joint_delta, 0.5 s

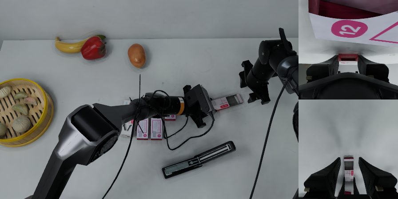R joints 2 119 -85 -1 61 75, 400 -281 48, 0 0 -100, -95 -30 0, 50. L joints -42 135 -85 67 -29 -46, 365 -161 17, 24 -81 -54, 96 29 -1, 36. Camera 3 2 830, 43 4 -90, 3 -100 -3

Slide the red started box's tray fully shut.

R500507495503496499501 L500500500500500500499
